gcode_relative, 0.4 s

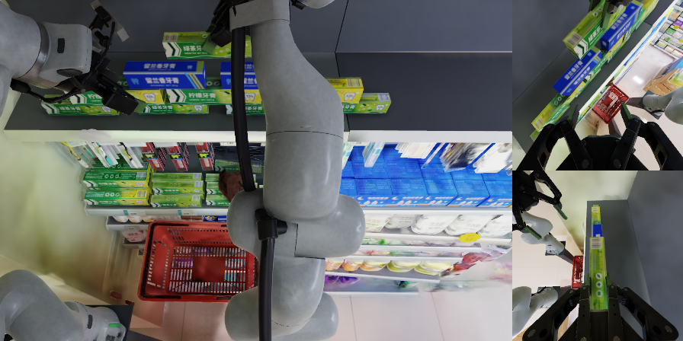R 498 -121 710, 0 64 -77, 100 0 0, 30. L 369 28 684, 41 -36 -83, -74 -67 -7, 87. Camera -105 -222 1175, 51 0 -86, 0 -100 0

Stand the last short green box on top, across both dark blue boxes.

T1 G91 G1 X0.0 Y0.0 Z0.0 A0.0 B0.0 C0.0 S0.0
T2 G91 G1 X0.8 Y-0.6 Z0.6 A-0.1 B-0.1 C0.0 S87.1
